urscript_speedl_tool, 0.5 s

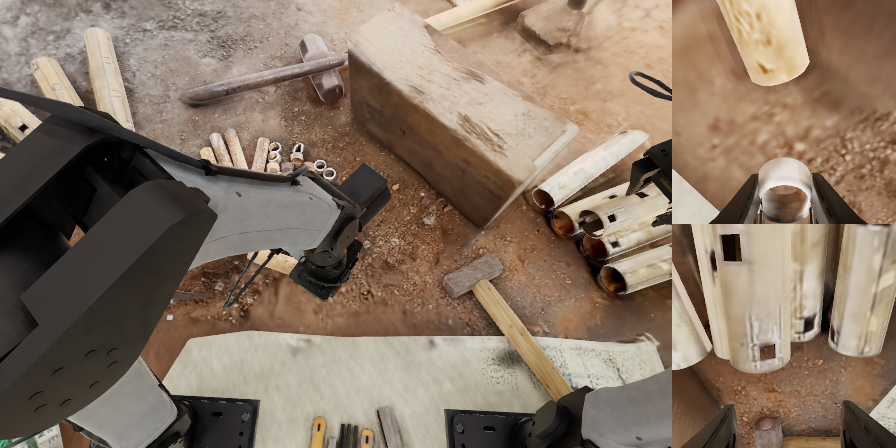R 436 458 250, 6 100 4, 35 1 -94, 50. L -20 581 183, 1 100 1, 56 -1 83, 24. Camera 646, -1 90 44, 100 2 0

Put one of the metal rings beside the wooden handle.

speedl(in_tool([-0.100, 0.020, -0.008, -0.01, 0.00, 0.00]), a=5) # right
rq_move(124) # right
speedl(in_tool([-0.003, -0.003, 0.070, 0.00, 0.01, 0.01]), a=5) # left
rq_move(255) # left
